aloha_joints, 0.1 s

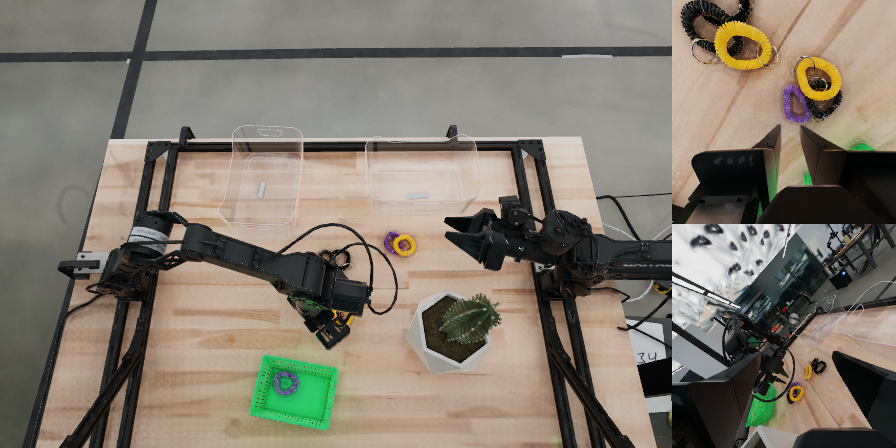R joints -9 26 1 24 5 46, 58 -202 206, 25 97 0, 67 -17 -72, 80. L joints -8 125 92 -60 1 -48, -65 70 47, 0 3 -100, -78 -62 -1, 21. Camera -298 -3 1024, 41 2 -91, 0 -100 -2
[-0.139, 2.173, 1.613, -1.047, 0.012, -0.831, 0.26, -0.157, 0.449, 0.013, 0.420, 0.087, 0.797, 1.00]

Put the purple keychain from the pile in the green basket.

[-0.130, 2.175, 1.612, -1.043, 0.017, -0.822, 0.27, -0.157, 0.449, 0.013, 0.420, 0.087, 0.797, 1.00]
